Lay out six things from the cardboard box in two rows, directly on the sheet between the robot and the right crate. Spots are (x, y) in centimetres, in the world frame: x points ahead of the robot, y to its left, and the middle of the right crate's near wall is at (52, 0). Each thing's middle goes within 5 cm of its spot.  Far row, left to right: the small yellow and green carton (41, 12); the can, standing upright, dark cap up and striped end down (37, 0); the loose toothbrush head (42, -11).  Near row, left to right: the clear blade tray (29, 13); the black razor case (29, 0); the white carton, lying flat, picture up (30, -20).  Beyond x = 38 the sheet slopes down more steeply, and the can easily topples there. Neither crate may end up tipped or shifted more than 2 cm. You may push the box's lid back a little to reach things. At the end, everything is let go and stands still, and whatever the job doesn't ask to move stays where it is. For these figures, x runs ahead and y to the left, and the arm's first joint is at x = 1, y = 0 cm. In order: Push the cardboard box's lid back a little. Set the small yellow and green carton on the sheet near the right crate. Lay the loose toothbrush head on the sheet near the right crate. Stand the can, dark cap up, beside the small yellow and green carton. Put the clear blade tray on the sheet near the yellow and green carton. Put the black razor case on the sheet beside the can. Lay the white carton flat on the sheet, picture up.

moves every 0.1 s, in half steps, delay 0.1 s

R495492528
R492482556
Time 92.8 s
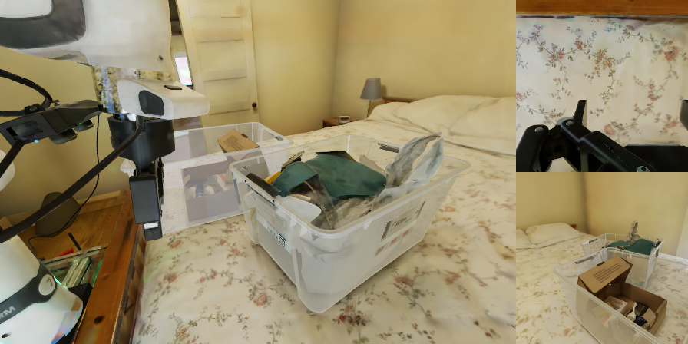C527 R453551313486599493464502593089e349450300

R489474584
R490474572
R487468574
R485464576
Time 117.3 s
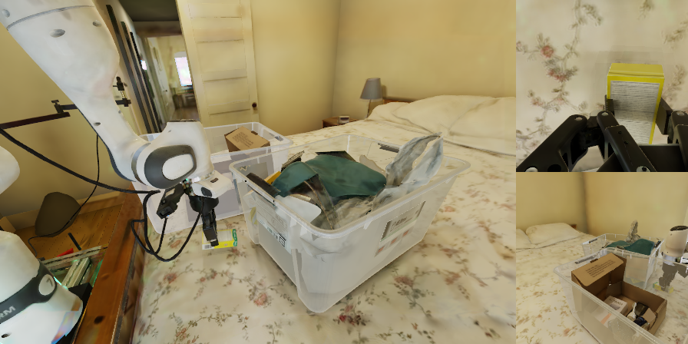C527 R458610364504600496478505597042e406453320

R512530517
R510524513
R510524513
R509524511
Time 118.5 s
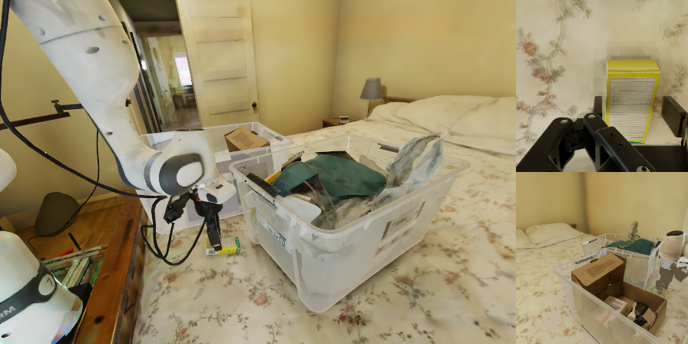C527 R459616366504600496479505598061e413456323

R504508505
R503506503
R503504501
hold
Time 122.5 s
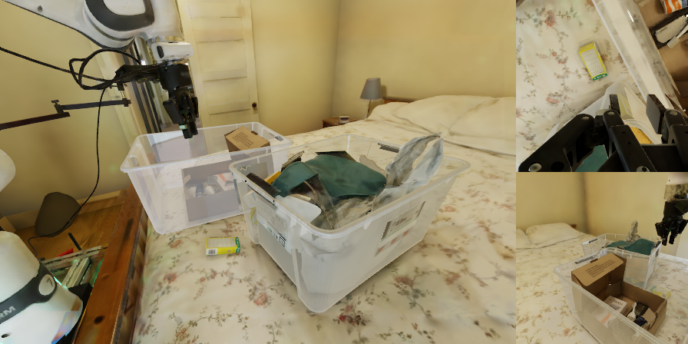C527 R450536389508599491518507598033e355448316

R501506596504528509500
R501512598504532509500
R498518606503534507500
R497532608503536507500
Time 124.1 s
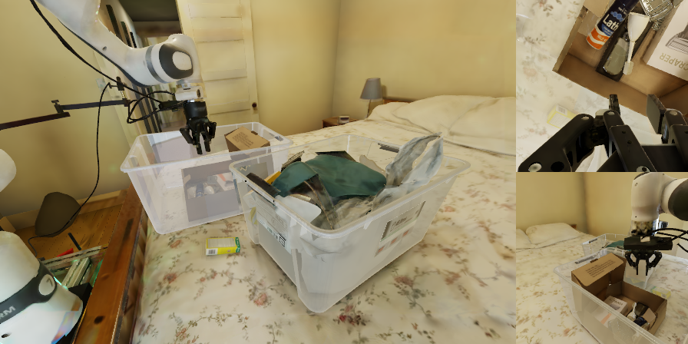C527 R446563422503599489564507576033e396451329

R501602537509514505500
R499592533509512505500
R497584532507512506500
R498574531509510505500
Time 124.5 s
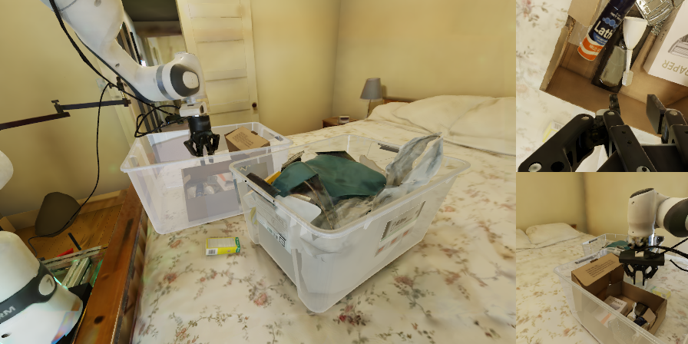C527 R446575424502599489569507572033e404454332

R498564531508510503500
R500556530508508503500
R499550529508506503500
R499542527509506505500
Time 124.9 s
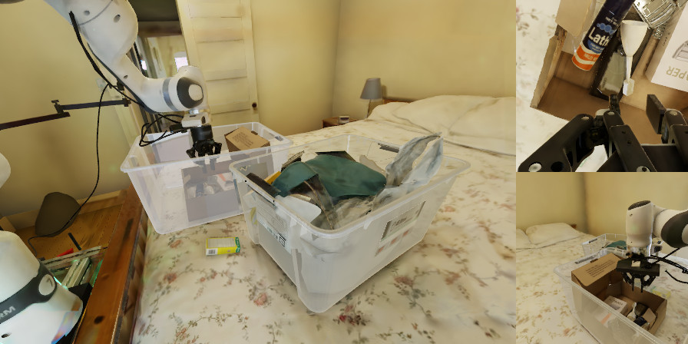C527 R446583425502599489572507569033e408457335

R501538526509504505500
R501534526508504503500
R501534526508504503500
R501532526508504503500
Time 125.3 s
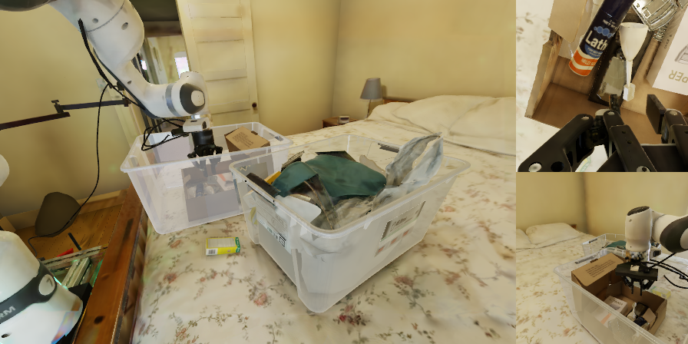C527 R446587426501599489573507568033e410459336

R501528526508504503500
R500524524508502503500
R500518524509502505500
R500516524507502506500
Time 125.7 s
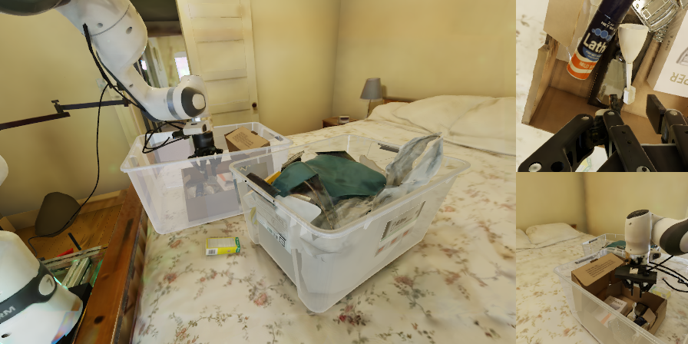C527 R446589426501599489574506567033e411460337

R502514523507502506500
R502514523506502504500
R501512522506502504500
R498508516506500504500
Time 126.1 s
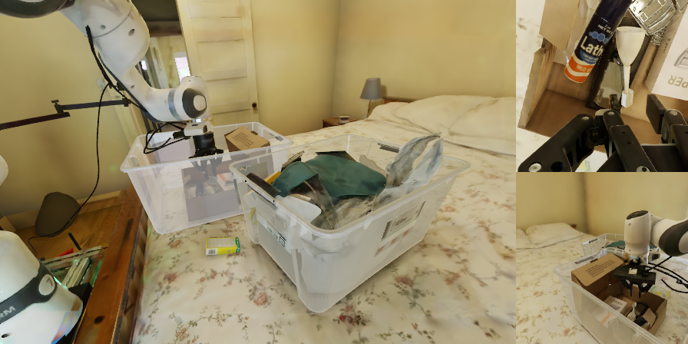C527 R446590427501600491575506566033e412460337

R498504510
R500500504
hold
R499496498
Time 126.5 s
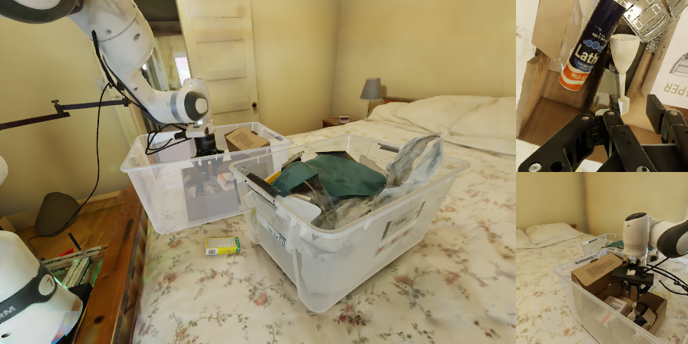C527 R446591429500600493575505566033e414461338

R498496496
R498496496
R498496496
R498496496
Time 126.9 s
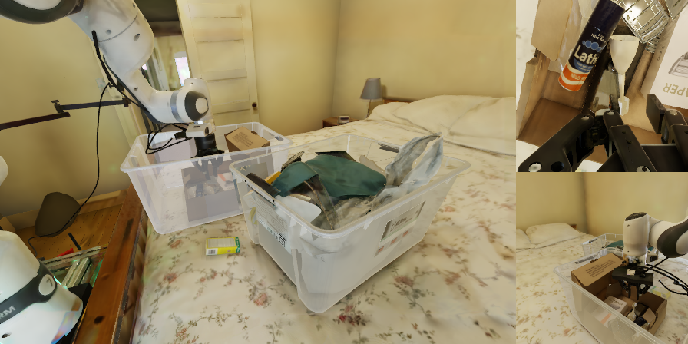C527 R446591430499600493575505566033e414461338

R500496496
R500496496
R500496496
R504526489
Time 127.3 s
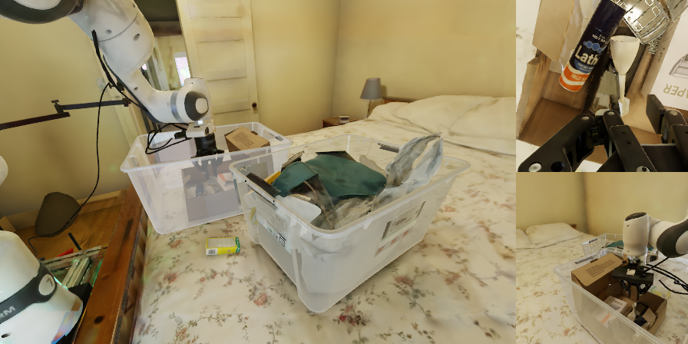C527 R446591430499600493574506567033e414462338

R506556484
R507580482
R505574487
R502576495
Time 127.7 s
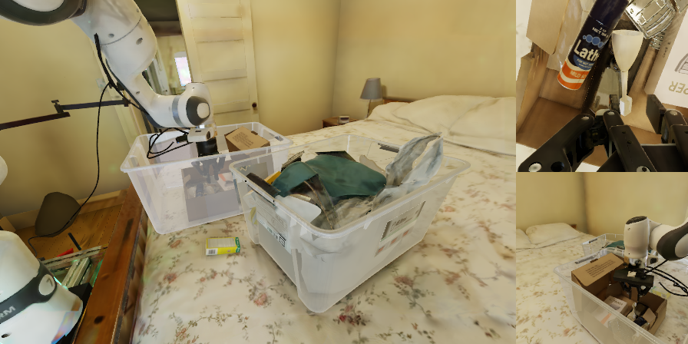C527 R447596427499600493575506566033e415462338

R500568500
R501564502
R499558503
R499550503
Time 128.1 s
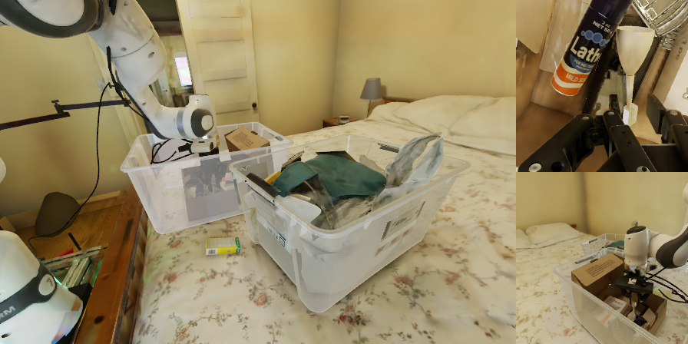C527 R447604426498600493574506567033e419466340

R498542505
R499538507
R499536507
R499532507
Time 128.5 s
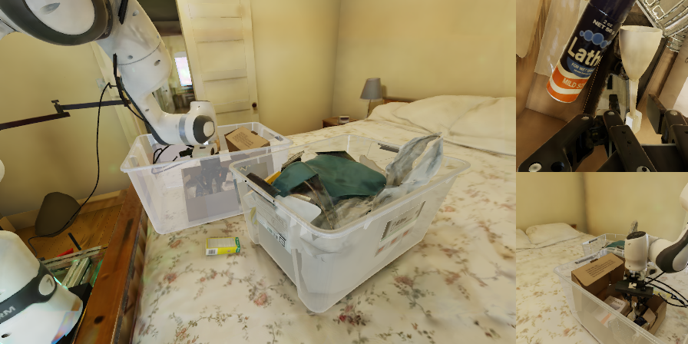C527 R447608425498600493574507567033e420468342

R500532509
R501532508
R501530508
R501526508
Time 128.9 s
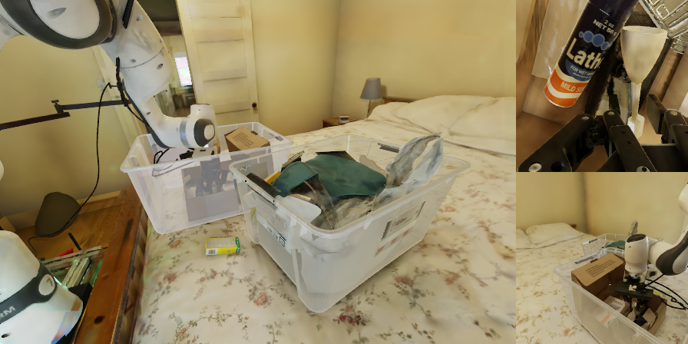C527 R447611425498600493574506567033e421469343

R500522511
R500518511
R500516511
R502516510
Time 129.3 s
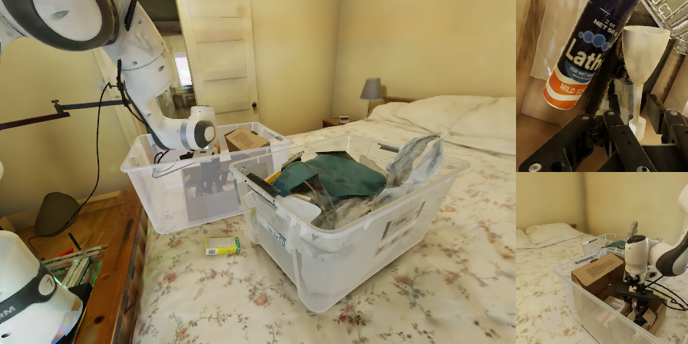C527 R447612425498600493574507567033e422470343

R502516510
R502514510
R501512506
R500506504
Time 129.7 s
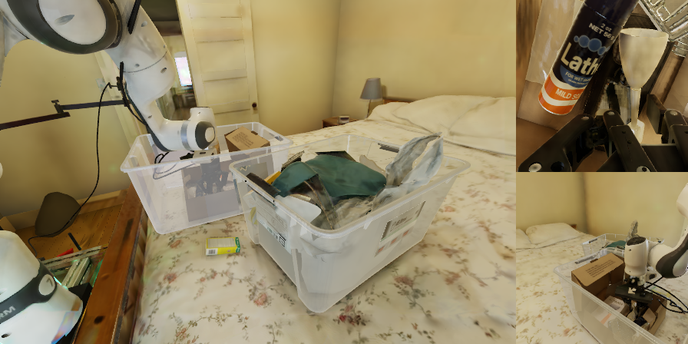C527 R447613426499600493574506567033e422470344

hold
hold
R502496499
hold
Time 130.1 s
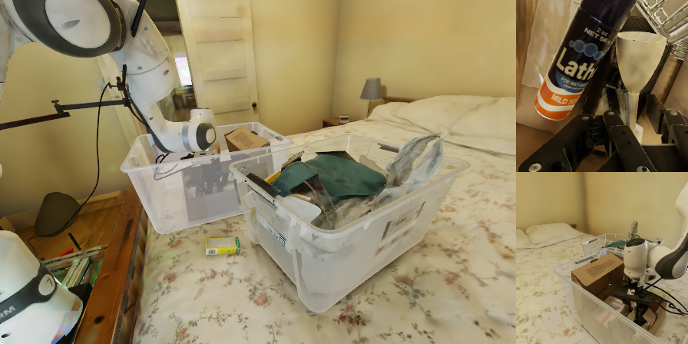C527 R447614427499600493575505566033e423471345

hold
R498498496
R498498496
R498498496
R498498496
R498498496
R498498496497498499468
R498498496497498499468
R498498496497498499471
R500498496497500499480
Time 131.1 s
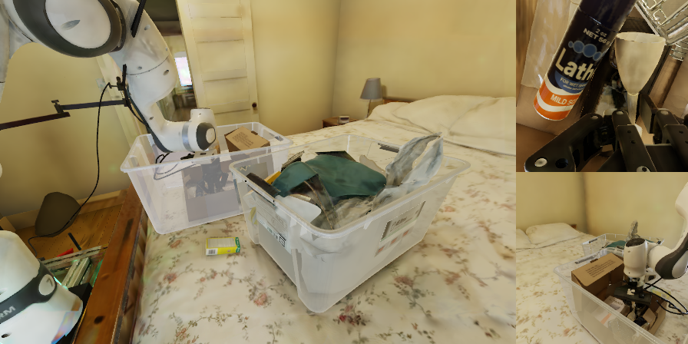C527 R447614427499600493574505567015e423471345

R500498496497500499489
R502498495497500499493
R502498495497500499493
R502498495497500499493
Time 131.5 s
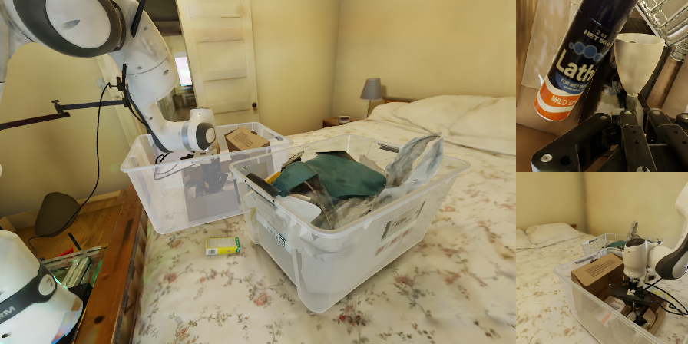C527 R447614427499600493574505567008e422471345

R500498496
hold
hold
hold
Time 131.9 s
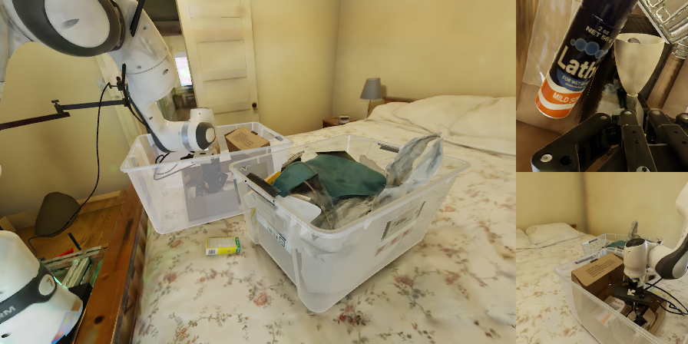C527 R447614426500600492574506567008e422471345

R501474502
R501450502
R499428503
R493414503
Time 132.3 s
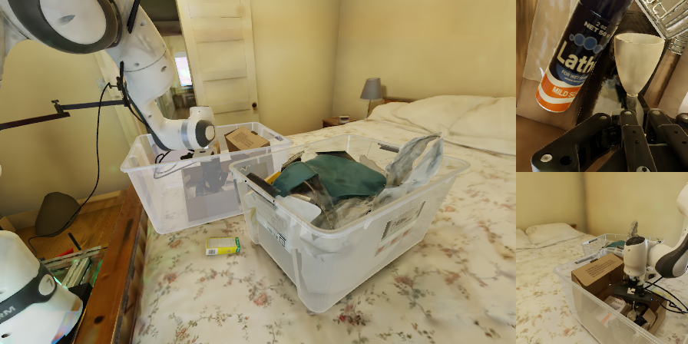C527 R448611426501600491574505567008e421470344

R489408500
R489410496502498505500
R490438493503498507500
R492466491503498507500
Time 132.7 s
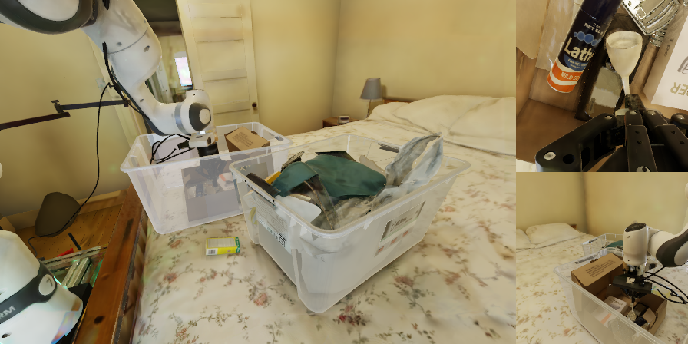C527 R448598428503600491575504566001e415464341

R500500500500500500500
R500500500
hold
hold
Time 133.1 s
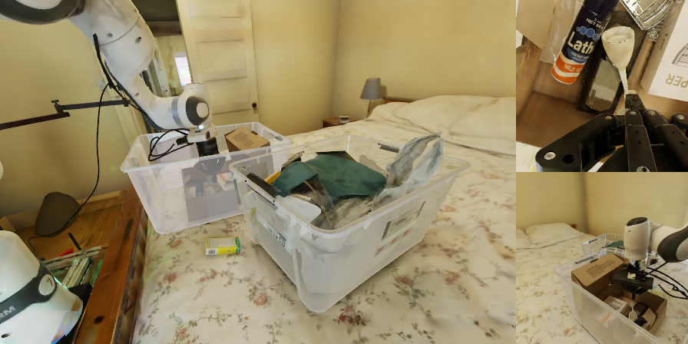C527 R449595427504600491575503566001e413462340

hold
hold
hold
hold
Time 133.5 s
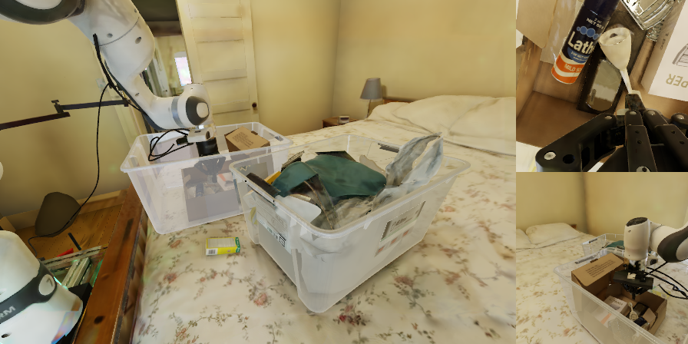C527 R449595427504600491575503566001e413462340

hold
R499518503501490508521
R501532502504478514521
R501548502504468520517
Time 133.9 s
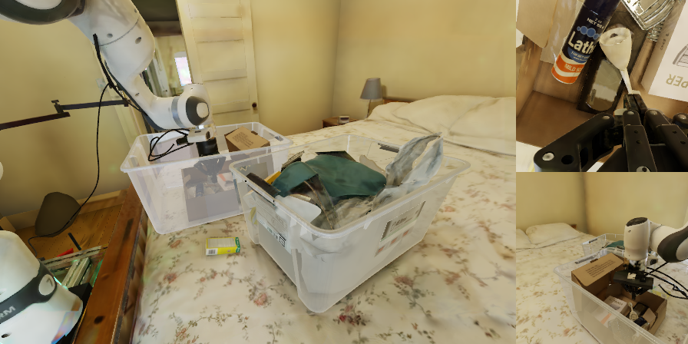C527 R449595427503599491574504567008e414462340

R502558504506464524508
R500560511508462527500
R498558516508462529500
R497556519509470525500
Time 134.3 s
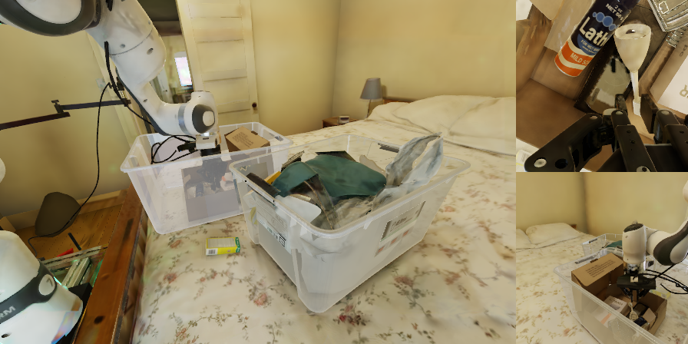C527 R449601424498599489563509577021e418465340

R495552519508478518500
R495546518508486514500
R495532518507490510500
R499528518507494506500
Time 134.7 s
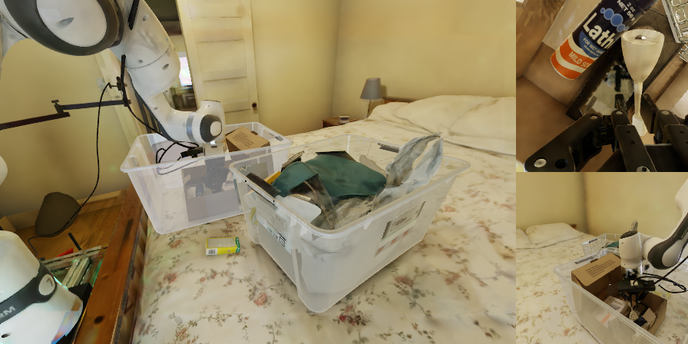C527 R449609425490599490552514584021e424471341

R503526516506496504500
R505526515506496504500
R505526515507496501500
R506528515507496501500
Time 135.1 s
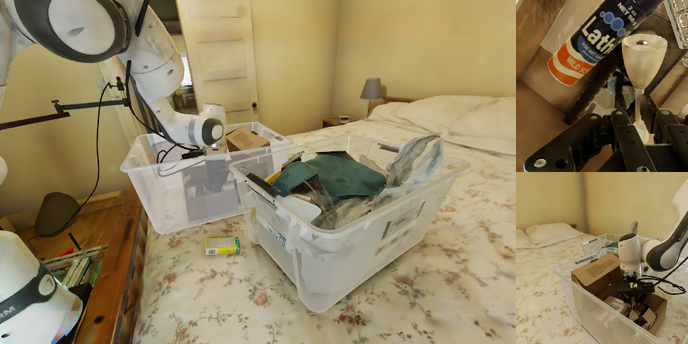C527 R448611425488599490551515585021e426473342

R506528515506496499500
R506526515506496499500
R506522513506496499500
R503520512506496499500
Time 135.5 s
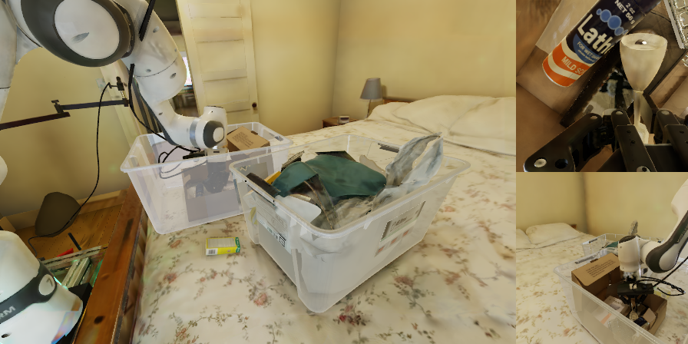C527 R449613426488599490551514585021e427474342

R503518512506496499500
R503518512504496500500
R502516510504496500500
R502514510504496500500
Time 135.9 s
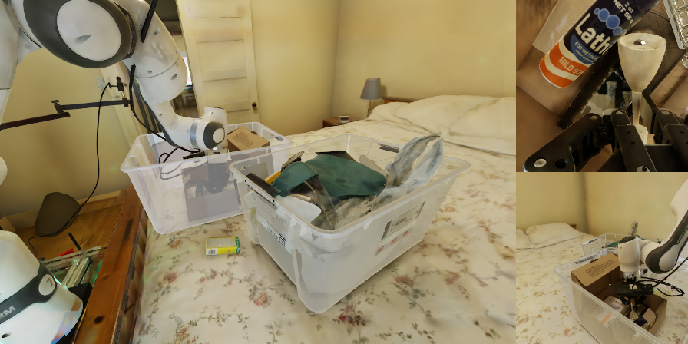C527 R449614426488599491551514585021e427474343

R504508509
R502502505
R502502504
hold
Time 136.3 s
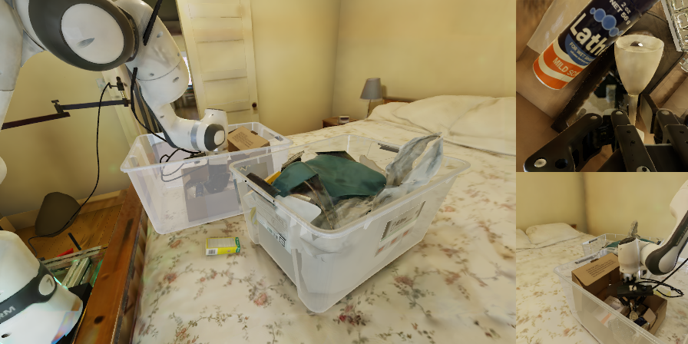C527 R449615427488599492549513586021e428475343

hold
hold
R500502500500500500479
R500502500500500500479
R500502500500500500483
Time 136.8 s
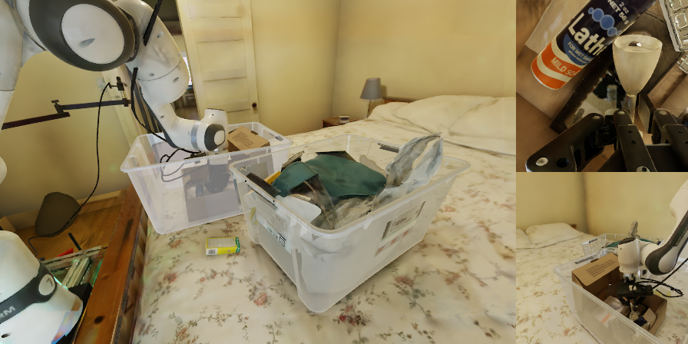C527 R449615427488599493549512586013e428475343

R497502499500500500492
R497502497498500501493
R497502497498500501493
R497502497
R497502497
R497502497
R497502497
R497502497
R497502497
R497502497
R497502497
R497502497
R497502497
R497502497
R497502497
R497502497
R497502497
R497502497
R497502497
R497502497
R497482497
R495462498
R490436498
R488408499
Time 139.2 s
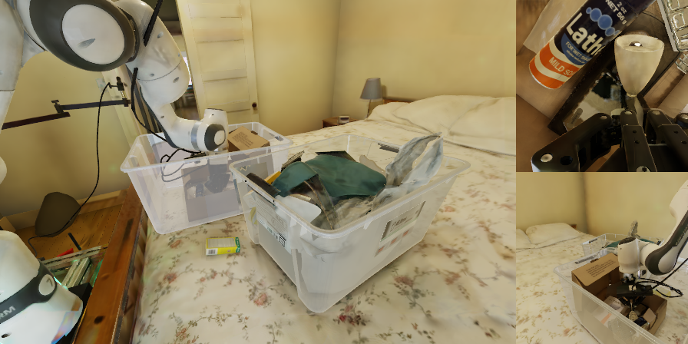C527 R449615428489599493549512586008e427475343

R485378496
R484358489
R488384483
R490418476
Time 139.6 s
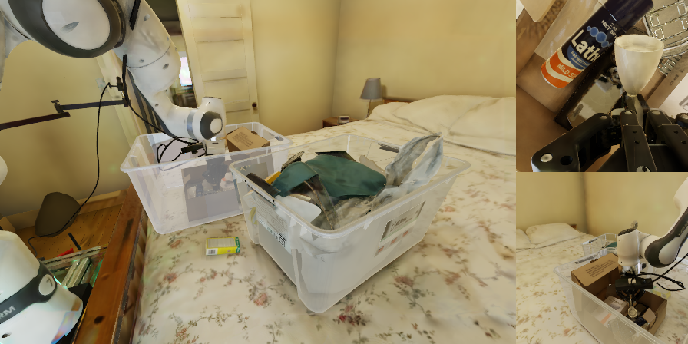C527 R448603431488599494549511586008e424470342

R490452472
R487472471
R488478473
R488476477
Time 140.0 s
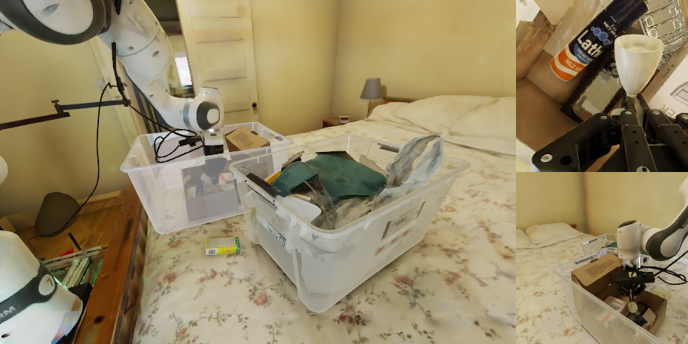C527 R448598430489599493549511587008e421467340

R491474480
R494478485
R496484491
R498494496
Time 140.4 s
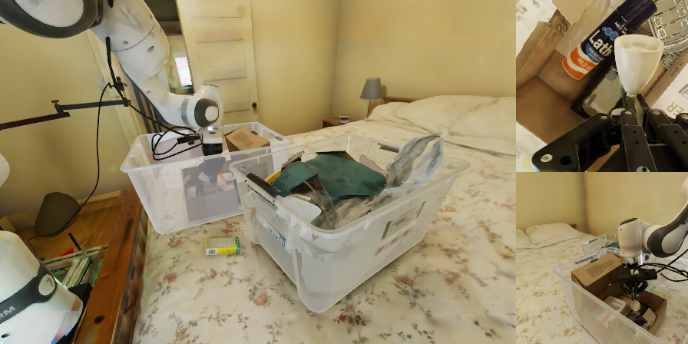C527 R447596428488599492549513586008e419465338

hold
R501504502
R502506504
R502504505
